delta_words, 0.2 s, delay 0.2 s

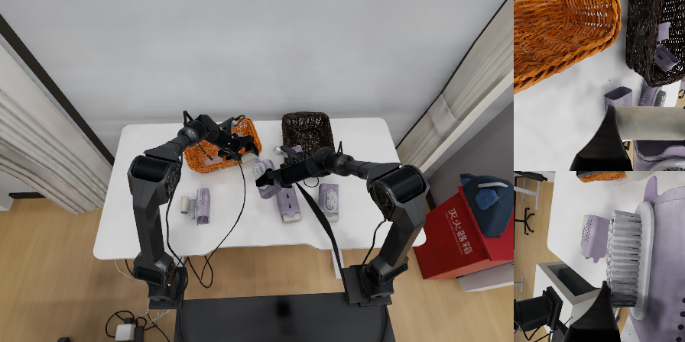R 39 832 432, -75 67 1, 65 72 26, 66. L -20 835 549, 63 77 8, 77 -63 2, 62. Camera 1014, 1 87 50, 100 -1 0

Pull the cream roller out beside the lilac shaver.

R left 29 down 23 near 39 tipnear 10 ccw 5 tipright 12 close 41 L left 45 down 10 near 27 tipaway 11 cw 16 tipleft 9 close 41
